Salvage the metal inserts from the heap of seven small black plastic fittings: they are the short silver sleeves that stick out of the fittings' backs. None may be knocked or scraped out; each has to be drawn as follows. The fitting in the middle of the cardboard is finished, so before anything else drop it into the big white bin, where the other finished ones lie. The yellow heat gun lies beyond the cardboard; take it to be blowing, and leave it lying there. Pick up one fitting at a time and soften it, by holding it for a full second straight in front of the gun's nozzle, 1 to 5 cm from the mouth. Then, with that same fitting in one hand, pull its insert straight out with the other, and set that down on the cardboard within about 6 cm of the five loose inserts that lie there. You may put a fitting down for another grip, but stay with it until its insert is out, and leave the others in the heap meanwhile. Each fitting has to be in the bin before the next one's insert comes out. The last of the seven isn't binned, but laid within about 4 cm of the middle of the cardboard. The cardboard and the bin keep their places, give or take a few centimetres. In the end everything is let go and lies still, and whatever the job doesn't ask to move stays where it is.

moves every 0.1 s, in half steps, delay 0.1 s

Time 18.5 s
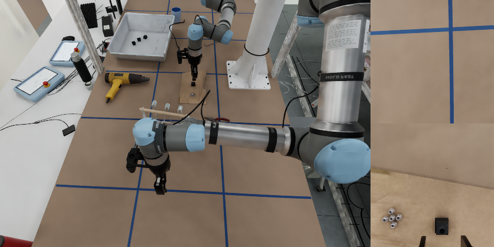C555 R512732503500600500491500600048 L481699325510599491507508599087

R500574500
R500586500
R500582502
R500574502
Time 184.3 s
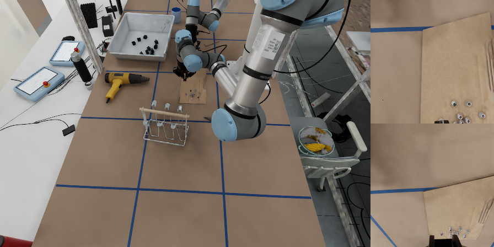C555 R506719538492576435599501489027 L499724486502599513600499493007

R546508494520488496490 L511622437478494504493
R528504496512492497490 L507608461488498501493
R516500497506496498490 L504582480494498501493
R510498497 L503564488
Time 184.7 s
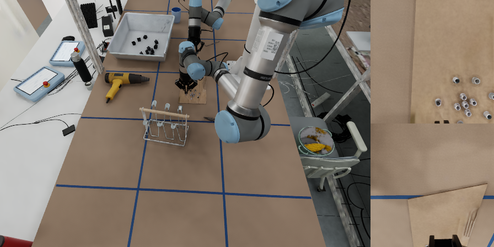C555 R512721537497582443600500495027 L501739477500600501600500496007

R506498498 L501546494
R504498498 L502534496
R502498498 L502522498
L500514498
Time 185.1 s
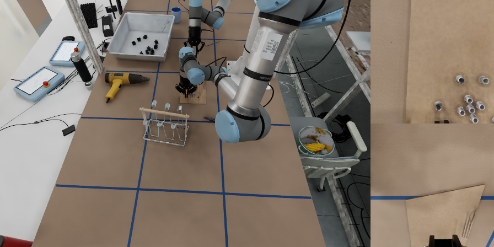C555 R513721537498583444600499496027 L501745476500600500600500496007

L500506498
hold
hold
hold
